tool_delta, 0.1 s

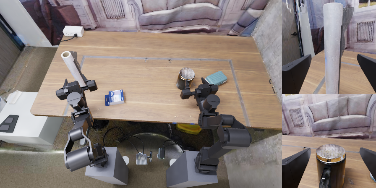R 280 747 523, -17 -1 99, 99 -1 16, 85. L -342 695 504, -34 -4 94, 94 0 34, 80. Camera 903, -1 86 51, 100 1 0

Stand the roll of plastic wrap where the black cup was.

done
